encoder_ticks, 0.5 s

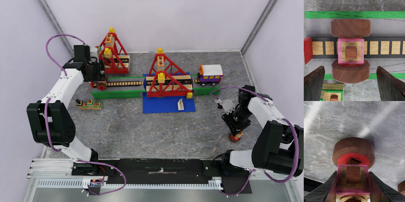R joints -15 80 45 -58 0 -46, 162 -374 51, -4 2 -100, 52 -85 -4, 31. L joints 1 96 78 -33 0 -1, 424 311 149, 62 1 -79, 2 -100 1, 55. Camera -110 4 850, 49 3 -87, 1 -100 -3
1876,2956,2562,1390,2048,1525,31,2060,3139,2936,1667,2052,2038,55

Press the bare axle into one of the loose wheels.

1874,2962,2562,1393,2045,1524,17,2060,3139,2936,1667,2052,2038,55
